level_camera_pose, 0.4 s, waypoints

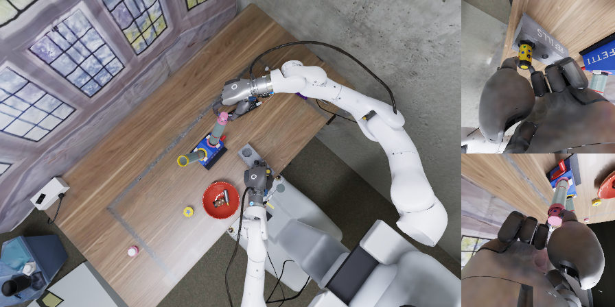R -20 860 295, -28 90 -32, 90 13 -42, 28, tips -48 -142 236, -45 -181 236, -17 -140 135, 2 -140 134, 18 -144 125. L 162 1012 98, 33 93 17, -47 1 88, 28, tips -60 146 227, -59 185 228, -28 144 137, -6 147 132, 11 152 128. Camera 1123, 0 98 17, 100 0 0
R495715324472590468590513458028t500500500i500500500m500500500r500500500l500500500 L541753275533593517453501588028t500500500i500500500m500500500r500500500l500500500

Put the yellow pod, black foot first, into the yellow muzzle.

R495715324472590468590513458000 L540751275533593518452500588000
